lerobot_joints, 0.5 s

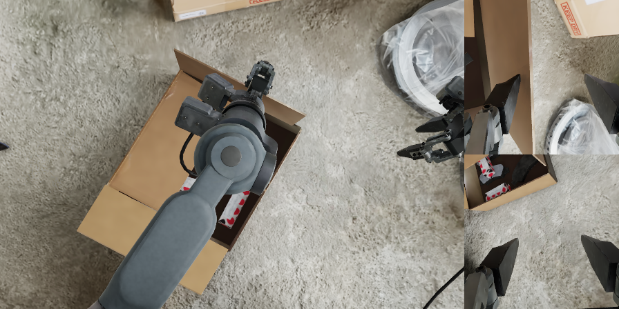R joints 35 14 -117 100 79 -17 -27, 322 -284 232, 10 53 -84, 60 -71 -38, 62. L joints 54 -81 13 -95 -94 -11 -56, 474 -61 192, 58 -26 -77, 63 -47 62, 61. Camera 136 38 1331, 19 -3 -98, -15 -99 0
{"right_j1.pos": 34.6, "right_j2.pos": 14.3, "right_j3.pos": -116.6, "right_j4.pos": 100.0, "right_j5.pos": 78.9, "right_j6.pos": -16.5, "right_j7.pos": -26.6, "right_grip.pos": 61, "left_j1.pos": 54.4, "left_j2.pos": -80.6, "left_j3.pos": 13.4, "left_j4.pos": -94.5, "left_j5.pos": -94.5, "left_j6.pos": -11.4, "left_j7.pos": -56.0, "left_grip.pos": 60}

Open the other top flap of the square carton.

{"right_j1.pos": 34.6, "right_j2.pos": 14.3, "right_j3.pos": -116.6, "right_j4.pos": 100.0, "right_j5.pos": 78.9, "right_j6.pos": -16.5, "right_j7.pos": -26.6, "right_grip.pos": 60, "left_j1.pos": 43.5, "left_j2.pos": -86.7, "left_j3.pos": 17.5, "left_j4.pos": -77.4, "left_j5.pos": -99.2, "left_j6.pos": -13.2, "left_j7.pos": -50.4, "left_grip.pos": 59}
